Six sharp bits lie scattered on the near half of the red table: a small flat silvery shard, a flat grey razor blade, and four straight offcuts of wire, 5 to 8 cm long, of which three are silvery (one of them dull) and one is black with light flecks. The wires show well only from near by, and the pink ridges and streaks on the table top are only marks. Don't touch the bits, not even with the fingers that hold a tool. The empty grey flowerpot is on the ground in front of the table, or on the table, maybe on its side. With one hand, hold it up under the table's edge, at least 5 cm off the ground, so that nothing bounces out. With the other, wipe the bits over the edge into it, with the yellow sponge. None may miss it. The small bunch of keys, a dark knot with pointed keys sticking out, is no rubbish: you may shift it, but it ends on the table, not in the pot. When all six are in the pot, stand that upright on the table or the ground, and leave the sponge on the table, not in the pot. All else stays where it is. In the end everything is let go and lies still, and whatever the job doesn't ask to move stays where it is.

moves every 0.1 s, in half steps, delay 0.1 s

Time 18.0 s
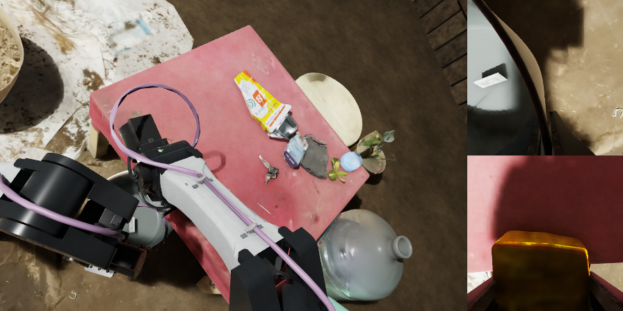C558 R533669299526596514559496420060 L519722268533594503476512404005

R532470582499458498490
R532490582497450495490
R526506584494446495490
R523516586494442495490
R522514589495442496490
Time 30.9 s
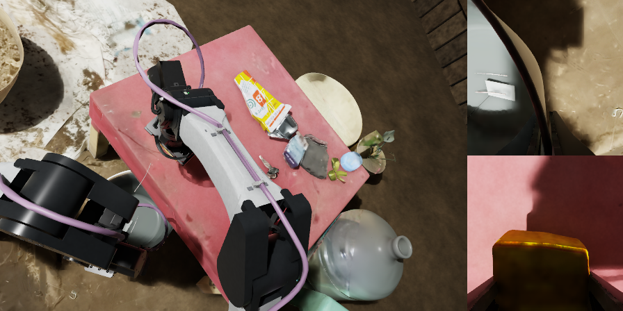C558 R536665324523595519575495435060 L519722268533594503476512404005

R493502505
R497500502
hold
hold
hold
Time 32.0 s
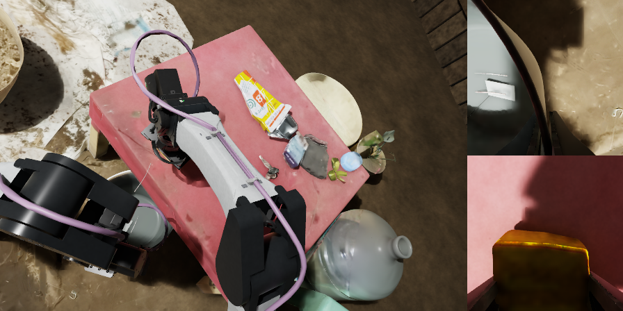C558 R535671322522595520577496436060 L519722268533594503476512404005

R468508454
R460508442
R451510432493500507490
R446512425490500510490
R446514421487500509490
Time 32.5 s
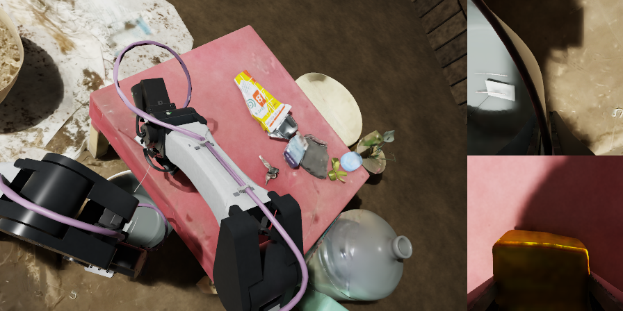C558 R533671320526593525576497435060 L519722268533594503476512404005

R449514421487502509490
R453514421487502509490
R452514419487502509490
R467490428486502507490
R483466436486504507490
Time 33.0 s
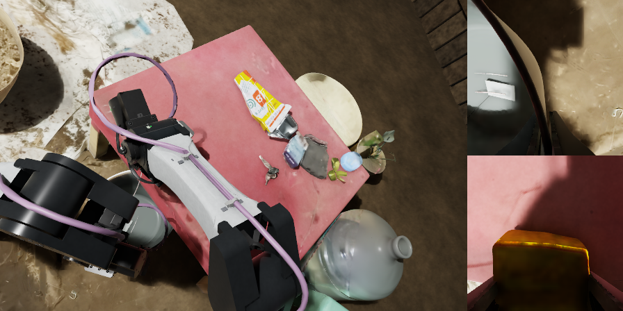C558 R525670313525593526577497436060 L519722268533594503476512404005

R517456437486510507490
R550450439490518507490
R576456441495526503490 L508500487500502500495
R592466447498532501490 L516500477500506500495
R594480450500532500490 L523500467500508500495
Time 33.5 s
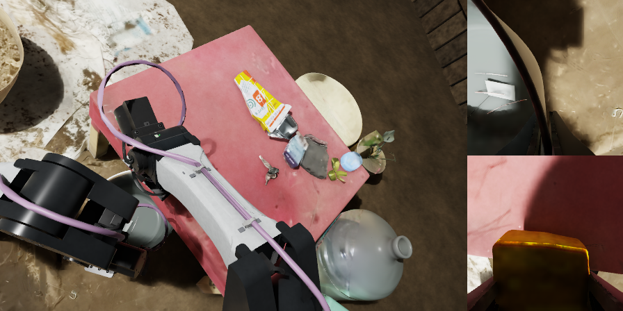C558 R532665303523596518571496430060 L520722267534594502475512404005

R591486449500532500490 L528502459501510502495
R586486453503532501490 L527504457502510503495
R584482460506532501490 L522508458502512506495
R583482462506532501490 L522508458502512506495
R585484461506532501490 L521508459503512508495
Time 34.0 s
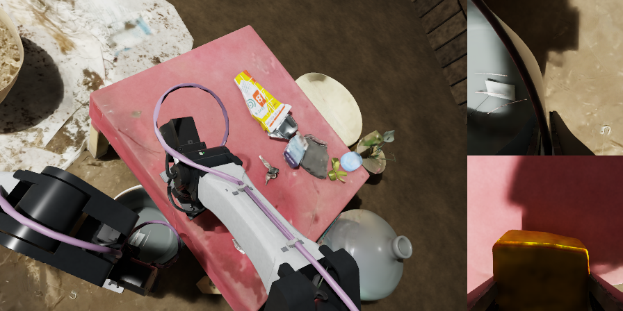C558 R549665295526596511557494418060 L529722258536593499469511405005

R584486460506530501490 L519508458503514508495
R584488457504530499490 L520508455503516508495
R583488458504530499490 L520508455505516507495
R581488459504530499490 L521508456505514507495
R584490457504530499490 L516508463503514508495
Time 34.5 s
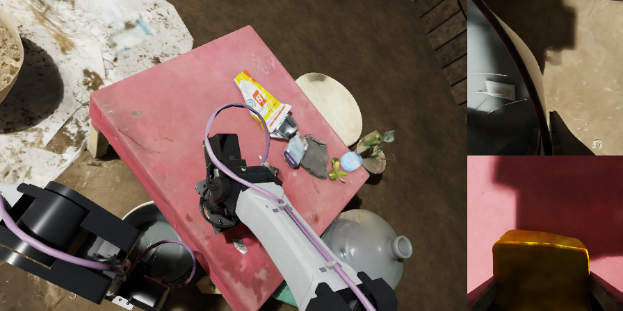C558 R564665289528596507541494409060 L535722249536593497463512408005

R583490455504530499490 L511508470502512506495
R582490456504528499490 L509508477502510506495
R580492455504528499490 L501508484503508508495
R580492455503526498490 L498508489503506505495
R574494456502524499490 L494504495503506505495
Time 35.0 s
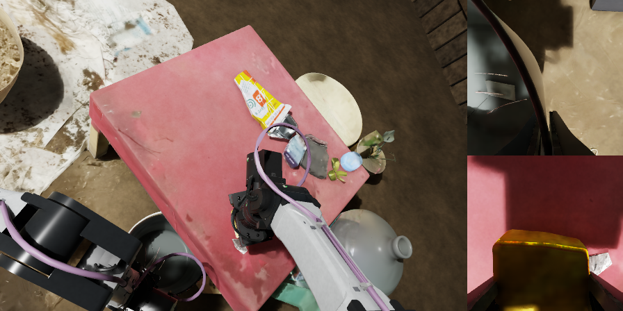C558 R582665282529596502521495402060 L538722244535594496458512410005

R551492468502514499490 L495504496
R541494472502512499490 L496504498
R537494472502510499490 L498504497
R536494471502510499490 L499502496
R534492472502510499490 L498502497
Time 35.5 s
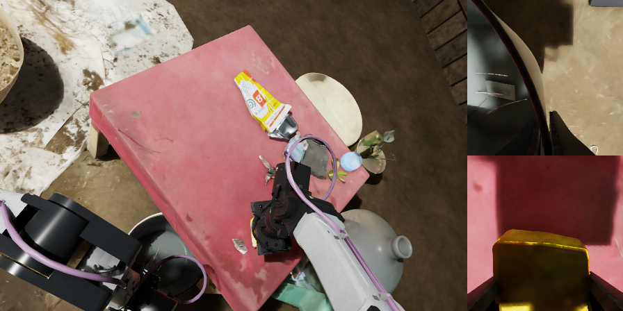C558 R593665277529596498509495401060 L538723244533594497457512411005

R525492476502508499490
R520492479502506499490
R517494479502506499490
R515494480
R515494480502506499490
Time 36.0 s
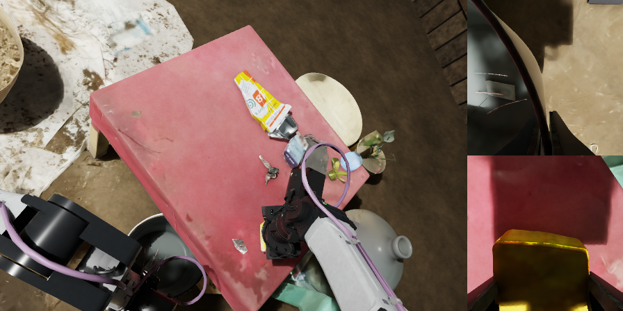C558 R598665275529596497503495400060 L537723244533594496456512411005

R514492481502506499490
R510492483
R504492485
R501492487
R499492488
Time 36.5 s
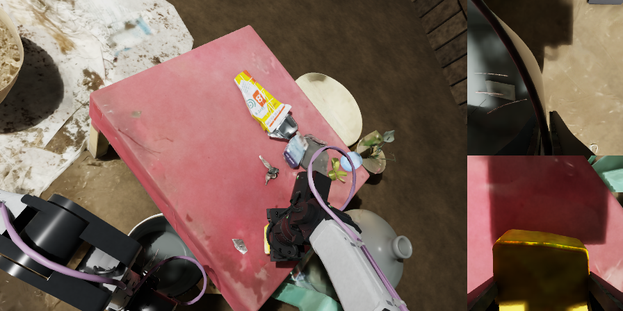C558 R600665274529596496501495400060 L537723244533594496456512411005

R499492488
R499492488
R500494490
R500498493
R500500493
R499502496
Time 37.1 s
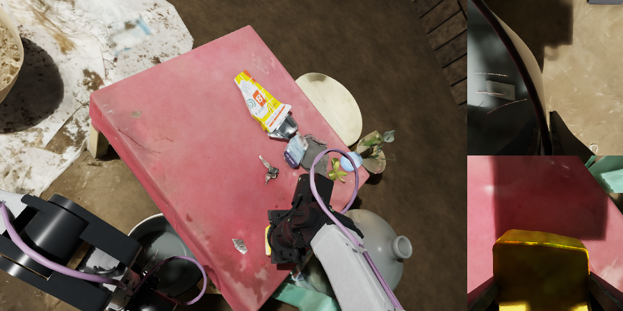C558 R600664273529596497500497400060 L537723244533594496456512411005

hold
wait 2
R496520498
R493542497
R476548497
R462548502502498499490
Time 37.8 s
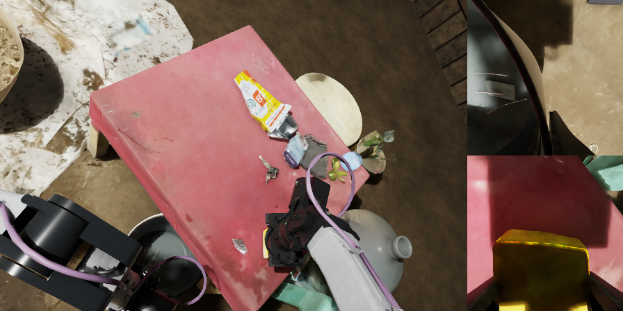C558 R599668270529596496501495400060 L537723244533594496456512411005

R440534505502496499490
R426520505502494499490
R420510504503496498490
R408510500504498502490
R401512493503498508490
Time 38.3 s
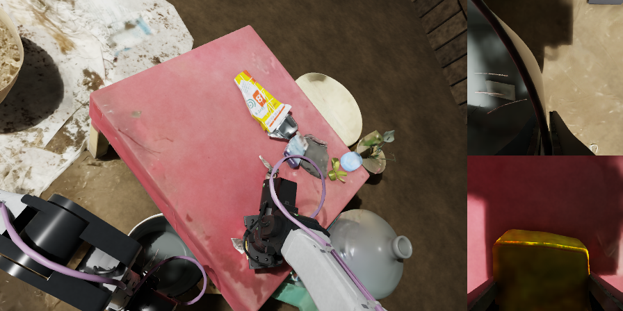C558 R589671271534594498508495400060 L537723244533594496456512411005

R397514488500500510490
R401514483498500511490
R403514479496502512490
R409514477496504512490
R413514475496506512490
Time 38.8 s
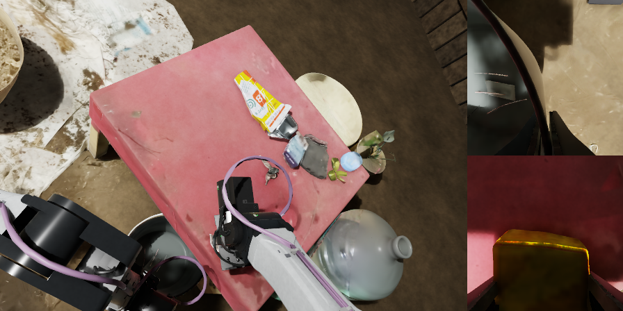C558 R573670271535594503516497401060 L537723244533594496456512411005

R413514475496508512490
R413514475493508512490
R418514479493510512490
R429510481493510507490
R457484491495512506490
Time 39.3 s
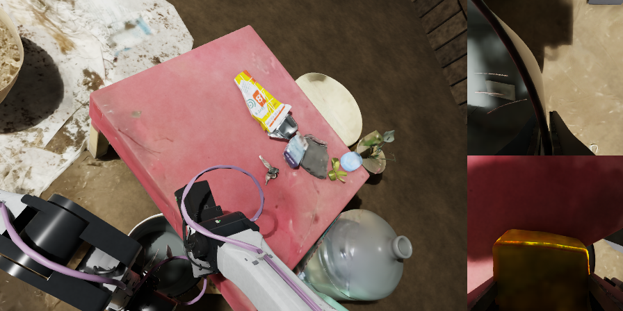C558 R558671268531595504518498402060 L538723244533594496456512411005

R482458495495510503490
R521452510496508501490
R550454519496506498490
R570470525493504497490
R567484527493498497490
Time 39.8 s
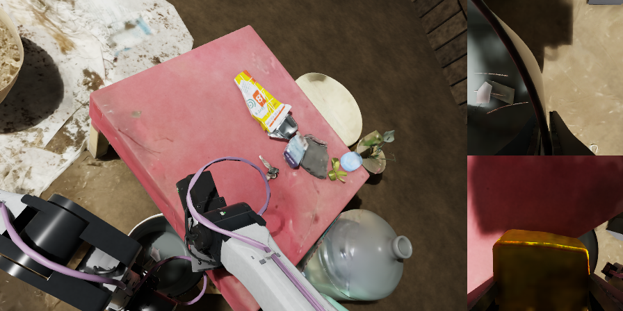C558 R558665271529596503512499401059 L538723244533594496456512411005

R557494526493494497490
R544498526495492496490
R530500526496490498490
R525502526499492498490
R523502526499494498490
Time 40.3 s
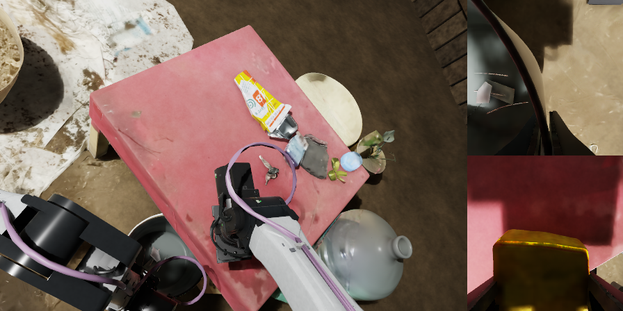C558 R569664274529596500511497401059 L538723244533594496456512411005

R520502525
R517502525
R514504524
R515504521
R515504521
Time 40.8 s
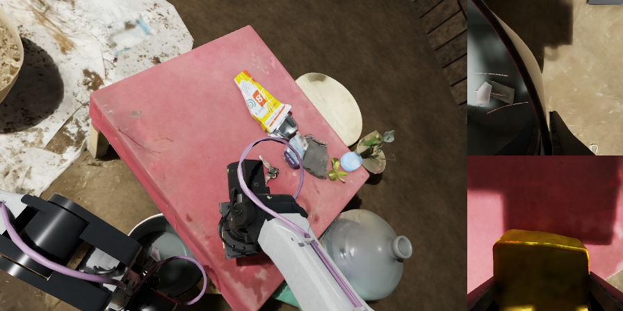C558 R573664276529596500513497401059 L538723244533594496456512411005

R511504519
R505504518
R501504516
R501502516
R501502516
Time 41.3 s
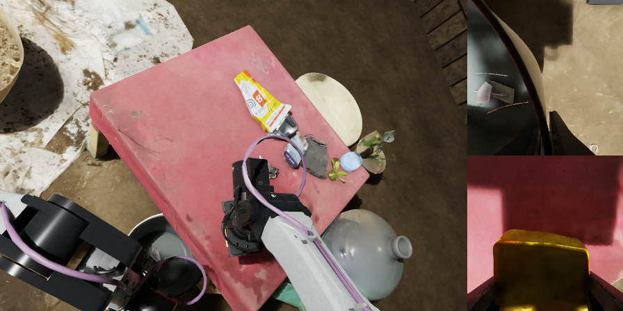C558 R574664277529596500513496401060 L538723244533594496456512411005

R500502514
R500504510
R501502504
hold
hold
